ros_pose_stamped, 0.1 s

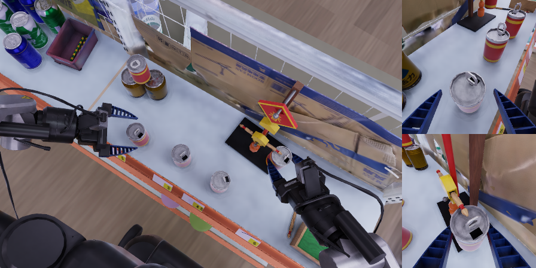R 447 -92 82, 51 70 -50, 80 -59 0, 52. L 306 297 54, 49 -71 -51, -83 -56 0, 84. Camera 201 4 843, 25 15 -96, 52 -85 0
right_pose: {position: {x: 0.4466, y: -0.0923, z: 0.0818}, orientation: {x: -0.773, y: -0.390, z: -0.446, w: 0.226}}
right_gripper: {position: 0.0517}
left_pose: {position: {x: 0.3060, y: 0.2965, z: 0.0541}, orientation: {x: 0.767, y: -0.406, z: 0.440, w: 0.231}}
left_gripper: {position: 0.0843}

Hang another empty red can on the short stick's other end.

right_pose: {position: {x: 0.4465, y: -0.0922, z: 0.0815}, orientation: {x: -0.773, y: -0.390, z: -0.446, w: 0.226}}
right_gripper: {position: 0.0407}
left_pose: {position: {x: 0.3095, y: 0.2908, z: 0.0517}, orientation: {x: 0.766, y: -0.406, z: 0.441, w: 0.233}}
left_gripper: {position: 0.0848}
